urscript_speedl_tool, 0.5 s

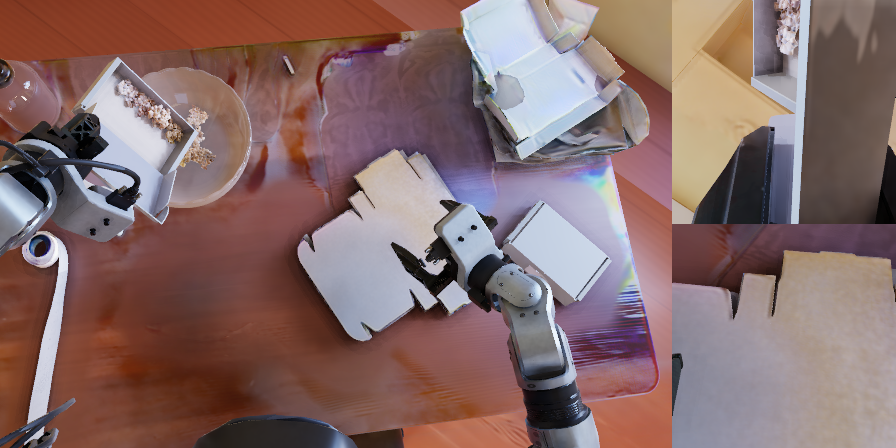R 166 760 165, -53 57 62, 76 0 65, 81. L -220 614 233, 9 71 70, -77 50 -41, 20. Camera 858, 7 97 21, 100 -7 0

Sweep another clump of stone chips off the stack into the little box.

speedl(in_tool([0.000, 0.000, 0.000, 0.00, 0.00, 0.00]), a=5) # right
rq_move(0) # right
speedl(in_tool([-0.005, -0.038, 0.019, 0.06, -0.20, 0.65]), a=5) # left
rq_move(207) # left
